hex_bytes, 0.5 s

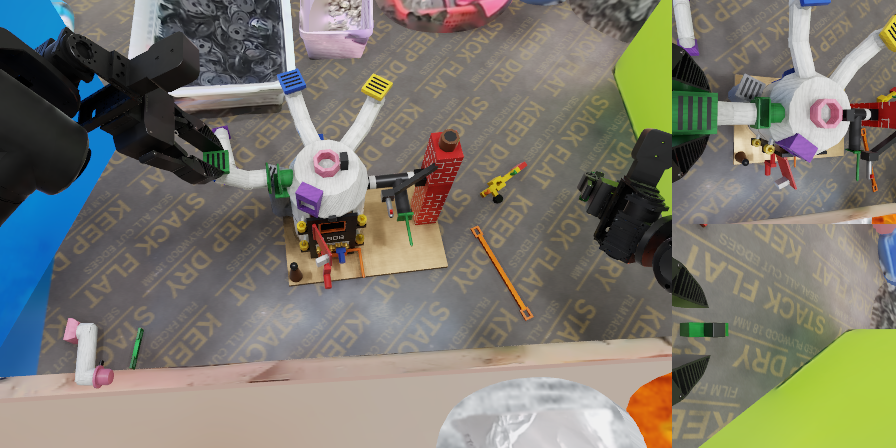R 477 783 443, 29 68 67, 93 -2 -38, 39. L -173 611 382, 50 87 6, 13 0 -99, 36. Camera 873, 0 91 42, 100 0 0

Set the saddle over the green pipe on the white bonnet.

80080080080080080094D8377FD8877EC8137FBFFF
